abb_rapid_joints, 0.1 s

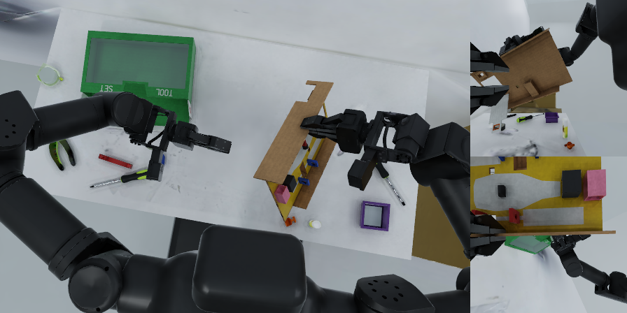R joints -29 -64 32 -118 -5 -27 51, 365 -99 334, 9 86 -50, 46 41 79, 4. L joints 85 120 48 -105 -47 -34 50, 298 84 252, -9 -100 0, 0 0 -100, 21. Camera 153 29 1191, 13 3 -99, 17 -98 0
T_ROB_R: MoveAbsJ [-28.7,-64.3,31.9,-117.5,-5.3,-27.2,51.1], vmax, fine, tool0;
T_ROB_R: g_MoveTo 4.1;
T_ROB_L: MoveAbsJ [85.2,120.0,48.1,-104.8,-46.6,-33.6,49.8], vmax, fine, tool0;
T_ROB_L: g_MoveTo 20.9;

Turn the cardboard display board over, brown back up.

T_ROB_R: MoveAbsJ [-18.9,-62.5,28.5,-113.8,7.9,-44.0,32.5], vmax, fine, tool0;
T_ROB_R: g_MoveTo 0.0;
T_ROB_L: g_MoveTo 19.5;
